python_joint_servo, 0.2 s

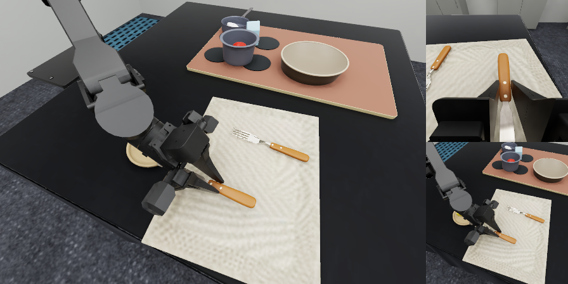R joints -32 137 104 -5 -25 -18, 567 -275 63, 82 -2 -57, -3 -100 -1, 14. Camera 621 -394 374, -25 53 -81, 92 40 -2
arm.servo_j([-0.566, 2.390, 1.810, -0.093, -0.437, -0.320])
arm.gripper.move(0.014)

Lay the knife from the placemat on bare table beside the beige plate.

arm.servo_j([-0.630, 2.194, 1.498, 0.038, -0.397, -0.289])
arm.gripper.move(0.000)
